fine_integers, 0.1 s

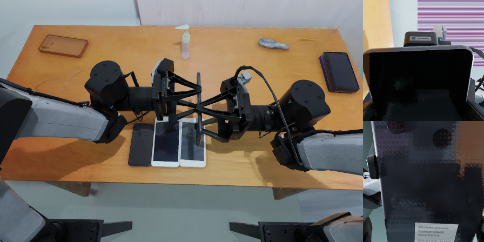R 240 -43 173, 0 100 0, 1 0 -100, 94. L 292 -27 162, 0 -100 2, 2 2 100, 74. Camera 49 -1 554, 43 0 -90, 1 -100 0
23993,-4285,17263,-15664,-125,-96,9374,29179,-2707,16232,15545,197,-170,7440

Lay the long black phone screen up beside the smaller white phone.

24259,-4161,16921,-15672,55,-23,9382,28806,-2801,16321,15531,104,-201,5886
